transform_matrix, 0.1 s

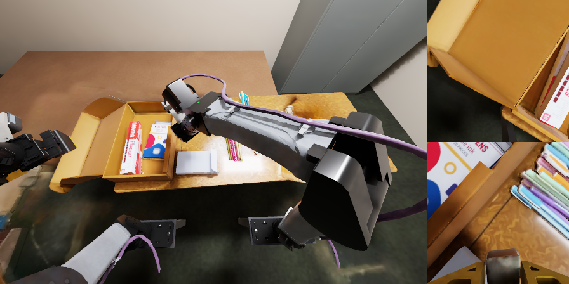R 330 95 126, 35 35 -87, 67 -74 -3, 20. L 190 417 231, 34 23 -91, 57 -82 0, 93. Camera 53 2 565, 46 -2 -89, -3 -100 1
right matrix: 0.650 0.672 0.353 0.330 0.573 -0.740 0.353 0.095 0.498 -0.027 -0.866 0.126; gripper: 0.020
left matrix: 0.748 0.572 0.338 0.190 0.523 -0.820 0.230 0.417 0.408 0.005 -0.913 0.231; gripper: 0.093

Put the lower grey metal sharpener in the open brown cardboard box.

right matrix: 0.562 0.767 0.308 0.333 0.649 -0.640 0.411 0.137 0.513 -0.031 -0.858 0.126; gripper: 0.014
left matrix: 0.748 0.572 0.337 0.190 0.524 -0.821 0.229 0.417 0.407 0.005 -0.913 0.231
